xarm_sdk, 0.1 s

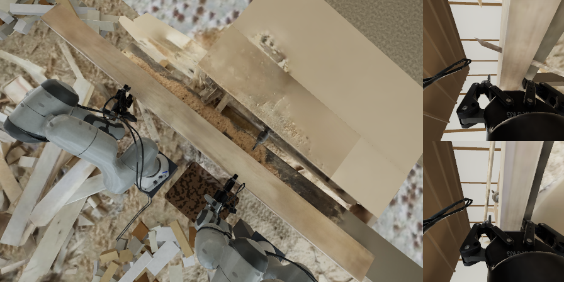R 243 -2 49, 100 6 -3, -3 -1 -100, 76. L 250 797 49, 95 30 -4, -3 -1 -100, 76. Camera 196 127 1094, 11 9 -99, 63 -78 0
right.set_servo_cartesian([243.5, -2.2, 48.6, -92.0, -0.3, -86.5])
right.set_gripper_position(734)
left.set_servo_cartesian([250.0, 797.2, 48.9, -92.1, -0.1, -72.3])
left.set_gripper_position(739)

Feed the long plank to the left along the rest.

right.set_servo_cartesian([247.7, 10.0, 61.1, -90.1, -0.1, -86.1])
right.set_gripper_position(726)
left.set_servo_cartesian([249.4, 809.2, 62.4, -90.0, 0.1, -71.1])
left.set_gripper_position(732)
